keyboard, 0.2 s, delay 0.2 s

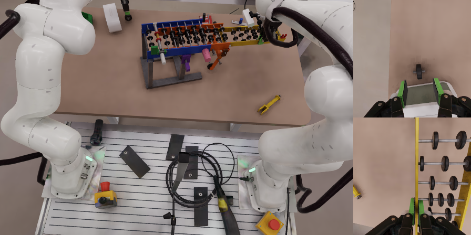R 361 857 726, -9 100 -2, -21 0 98, 5. L -230 935 979, 0 100 0, 19 0 -98, 46. Camera 1010, 1 92 40, 100 -1 0

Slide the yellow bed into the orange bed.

R> a3 r1 s1 x5 L> x1
